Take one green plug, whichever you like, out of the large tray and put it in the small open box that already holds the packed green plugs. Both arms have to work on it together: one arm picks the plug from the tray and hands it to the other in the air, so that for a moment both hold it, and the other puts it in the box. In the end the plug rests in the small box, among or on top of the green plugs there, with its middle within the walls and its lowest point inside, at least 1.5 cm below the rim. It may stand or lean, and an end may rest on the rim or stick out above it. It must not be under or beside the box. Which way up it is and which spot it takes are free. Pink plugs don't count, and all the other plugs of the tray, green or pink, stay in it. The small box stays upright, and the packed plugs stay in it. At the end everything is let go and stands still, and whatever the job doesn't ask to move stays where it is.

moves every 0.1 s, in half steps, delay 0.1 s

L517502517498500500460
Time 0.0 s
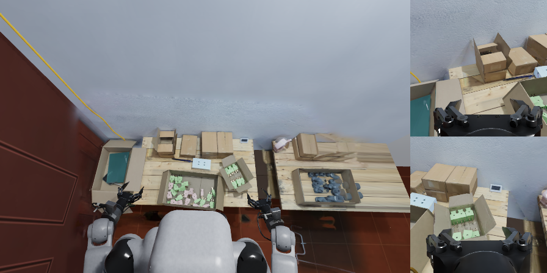C565 R568789294483563576598499522088e563734146 L403788306529557577594500465088e396743157

L536506534494500500460
L557502545492504500463e439530556
L563502546492506500482e380484573
L567504544490506501493
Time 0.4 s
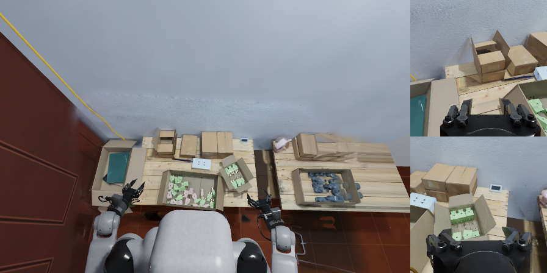C565 R568789294483563576598499522088e563734146 L409789313528561574594499466045e387745165

L572514530484506503500
L576512526484508503500e358434642
L577512520484510503500e391450651
L573512512484508505500
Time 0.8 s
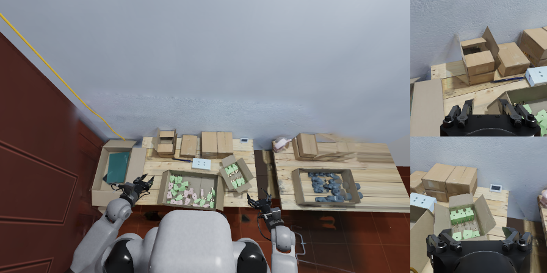C565 R568789294483563576598499522088e563734146 L423792320529569567593495465041e359735189

L576510506484506503500
L578506503484506501500e466492644
L576508494484506503500e480496635
L569508488484506505500
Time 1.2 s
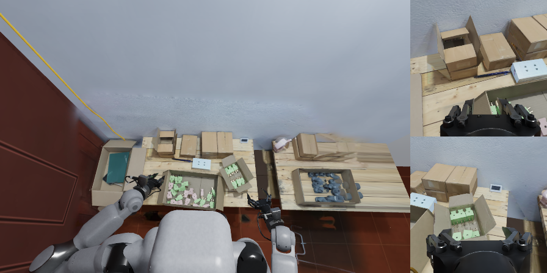C565 R568789294483563576598499522088e563734146 L437795320529577556593492463041e350734216

L575508482484506503500
L575504478484506501500e522530599
L570506472484506501500e529532588
L567508472484504501500
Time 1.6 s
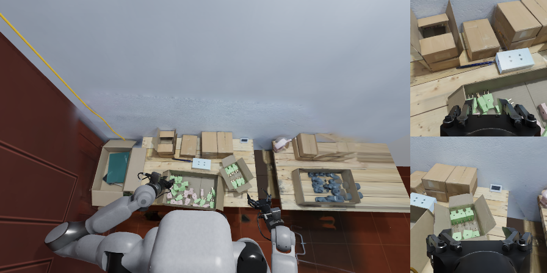C565 R568789294483563576598499522088e563734146 L451797314529585545592489462041e353739236

L566510466484504501500
L566508462484504501500e544534572
L566510460484504501500e542520576
L562510464486506503500
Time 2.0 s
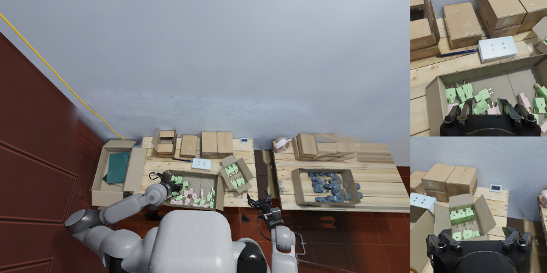C565 R568789294483563576598499522088e563734146 L464799306528590534591485462041e362748251

L562510462484506501500
L562510462484504501500e536470598
L558512469484504503500e536454608
L558516469484506505500
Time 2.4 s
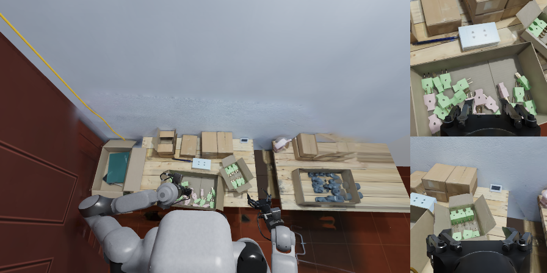C565 R568789294483563576598499522088e563734146 L476802298529593521591481462041e371748267

L560516470484504503500
L561524474488502503500e560488567
L561530482490502503500e561494557
L559532483490504503500
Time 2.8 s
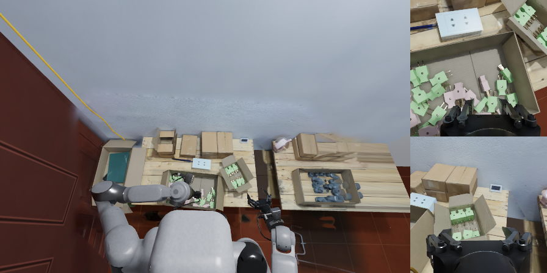C565 R568789294483563576598499522088e563734146 L489805291528595511590478462041e382745282

L552540491
L542546496e540496530
L532544494e530482532
L522532503
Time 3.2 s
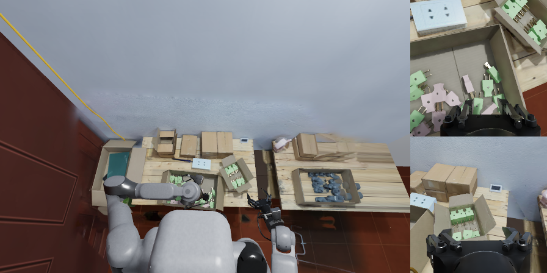C565 R568789294483563576598499522088e563734146 L499813289528596507590477462041e392746288

L516524501
L512522499e513474523
L506522500e510464529
L500518506
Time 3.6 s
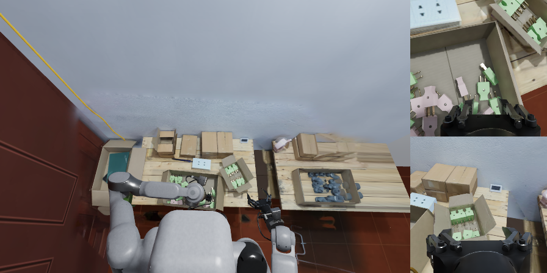C565 R568789294483563576598499522088e563734146 L503818289528596507590477462041e396744292

L502516502
L504514500e509478518
L504514498e509470522
L500512504
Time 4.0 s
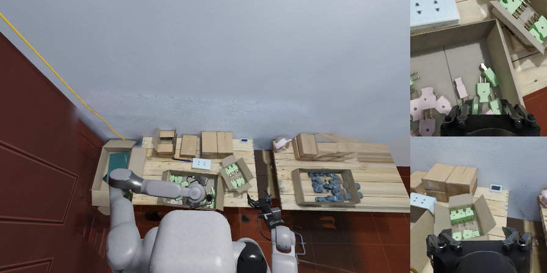C565 R568789294483563576598499522088e563734146 L504821289528596507590477462041e397740295

L500512502
L500508502
L500504500e504490508
Le504488508
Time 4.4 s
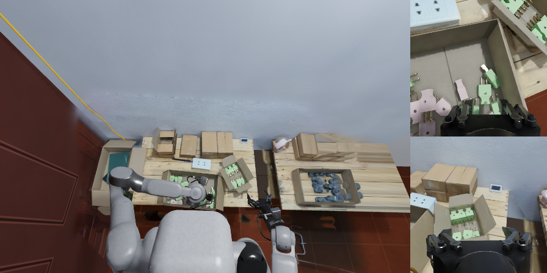C565 R568789294483563576598499522088e563734146 L504823290527596508590478462041e398738296

hold
hold
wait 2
L504520504
L509538510500496500500
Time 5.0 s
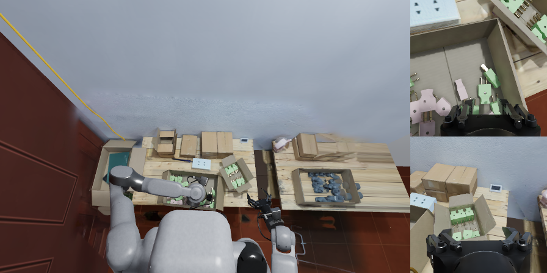C565 R568789294483563576598499522088e563734146 L504823290527596508590478462041e398737297

L507546510
L506540506
L504532506
L502518502500498500500e508496506
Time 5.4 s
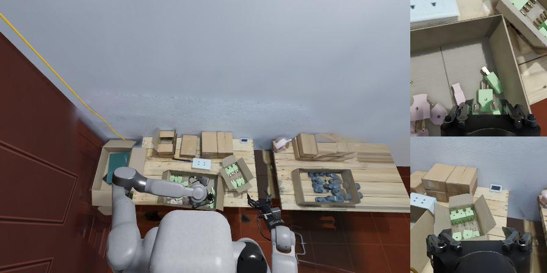C565 R568789294483563576598499522088e563734146 L506831292527596508590478464041e400740296

L500514502e508494508
L502514504
L502516504
L502514502
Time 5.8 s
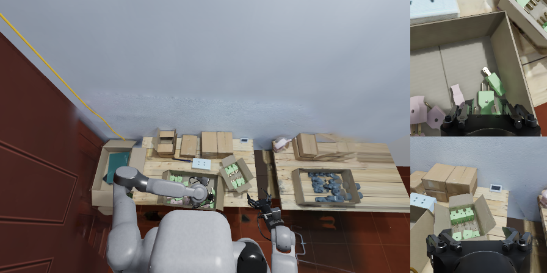C565 R568789294483563576598499522088e563734146 L507834292527596508591477464041e402740297

L502514500
L502512502
L502512502
L500510502
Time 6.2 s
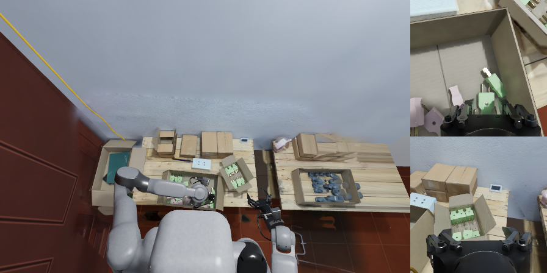C565 R568789294483563576598499522088e563734146 L507836292527596508591477465041e402741297

L500506498500500502460
L500502498500500500460
L500500498500500500471
L498500500500500500472
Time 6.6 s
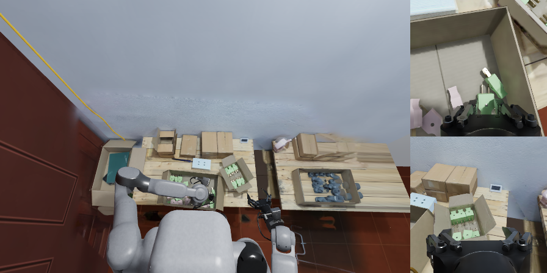C565 R568789294483563576598499522088e563734146 L508837292527596508591478464029e403741297

L498500500500500500472
L498500500500500500472
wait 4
R480502503496498508460 L500482500
R460506506493498514460 L500462500
R441506511489496523460 L504438504501498490490
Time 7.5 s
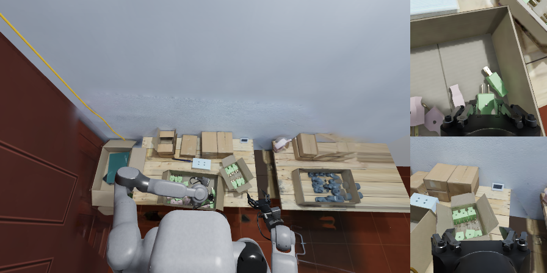C565 R565790294481564574597503522068e565734147 L507835292526596508591478464029e402740297

R429506512486494529476e560500533 L504424508505496482490
R454500509491494519487e563478522 L500450504503496488490
R458508502489494517495 L502456506503496484490
R440512505486494527500 L501448510505494476490
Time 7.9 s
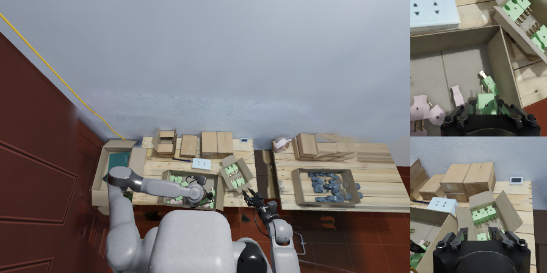C565 R554791296467566568595521525035e574734152 L507824293535593511589471466029e395737295

R459506510491496519500e548492529 L496464508503494482490
R461506510491496517500e556482531 L495466510503496482490e448500467
R440514503485494525500 L491454519505494476490
R458508504491496519500 L489466515503494484490
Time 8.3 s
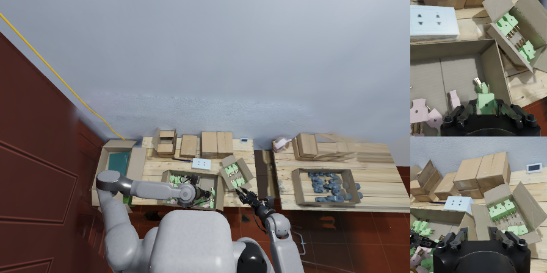C565 R543792297455565561589539525034e583735159 L507816295548586515585458468029e384735290

R458506508491496519500e544494536 L489468517503494484490
R438508510486496527500e559492553 L488460529505494476490
R460510504489496517500 L485474525503494484490
R460510506489496519500 L483478525501494484490
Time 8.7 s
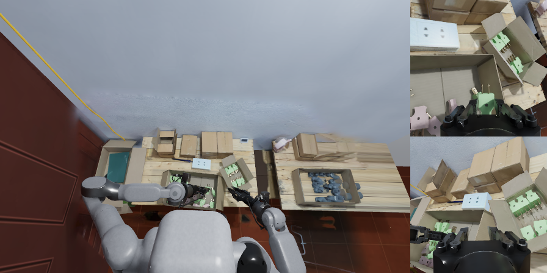C565 R533794299443561555581554524034e590736167 L504809300559579519580448470029e372732282

R440508509486494527500e543504556 L484470533503494476490
R460506508491496517500e549480549 L478484529503494486490e461494456
R462512504491496517500 L480488529503494486490e465498456
R440512505486494527500 L480480539505494476490
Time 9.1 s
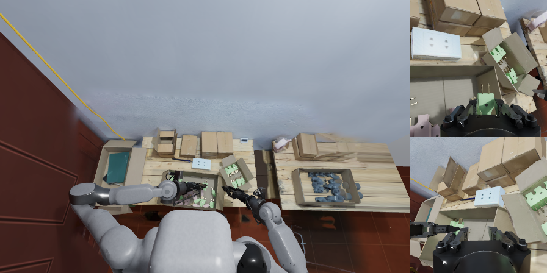C565 R523795300433556548571567522034e597736176 L502804305568570522573438472029e364729274

R460508506489496517500e535492552 L476490535503494486490
R465506510494498508500e539480550 L481498523502496494490
R452510505496498506500 L493492516502498492490
R450508505496498506500 L489496519502496492490
